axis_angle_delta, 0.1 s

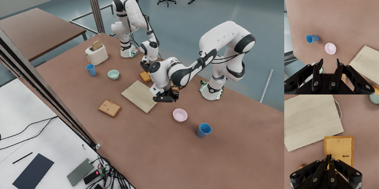R 201 -26 94, -1 -4 -100, -38 -92 4, 7. L 460 324 265, -26 30 -92, 29 -88 -37, 56. Camera 1017 493 1056, -48 -37 -80, -60 80 -1

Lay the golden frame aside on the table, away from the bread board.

right position: -3.8 -2.1 0.6; rotation: 0.14 0.01 -0.99 7.8; gripper: 0.0
left position: -2.8 -1.5 -2.0; rotation: 0.65 -0.48 0.59 3.9; gripper: 5.5
